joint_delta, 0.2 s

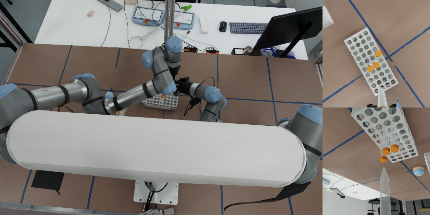R joints 36 -62 103 -35 95 204, 512 -50 289, 48 69 -54, -82 58 1, 36. L joints -42 -163 -83 -63 -118 -114, 519 -41 321, 0 0 -100, 81 -58 0, 21. Camera -151 -27 1394, 42 3 -91, 7 -100 0

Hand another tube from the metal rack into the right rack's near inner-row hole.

R502503500497502501500 L500500500500500500479
